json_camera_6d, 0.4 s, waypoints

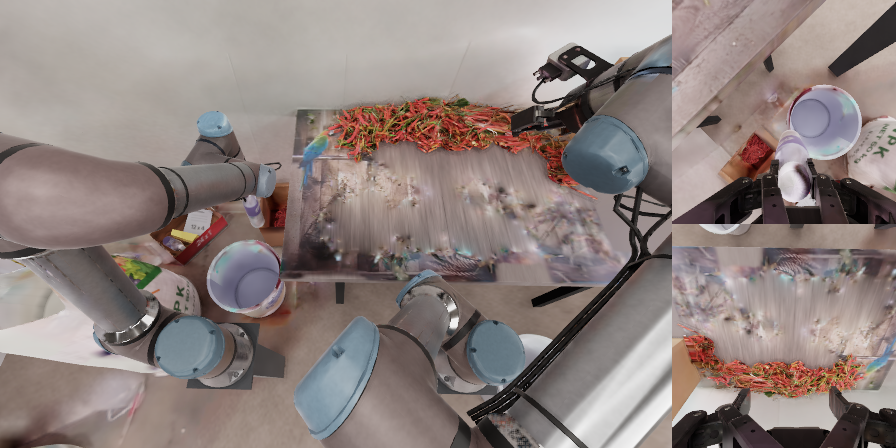R 386 -180 587, 4 -4 100, -100 0 4, 87. L -293 -98 1015, 1 46 89, -72 62 -32, 32. Camera 1590, -1 -46 -89
{"right": {"position": [0.386, -0.180, 0.587], "rotation": [0.005, 0.999, 0.045, -0.999, 0.003, 0.038], "gripper": 0.087}, "left": {"position": [-0.293, -0.098, 1.015], "rotation": [0.696, 0.633, -0.338, -0.718, 0.620, -0.317], "gripper": 0.032}}

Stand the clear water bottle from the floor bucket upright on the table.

{"right": {"position": [0.386, -0.180, 0.587], "rotation": [0.005, 0.999, 0.045, -0.999, 0.003, 0.038], "gripper": 0.088}, "left": {"position": [-0.231, -0.224, 0.898], "rotation": [0.696, 0.632, -0.339, -0.718, 0.622, -0.314], "gripper": 0.000}}
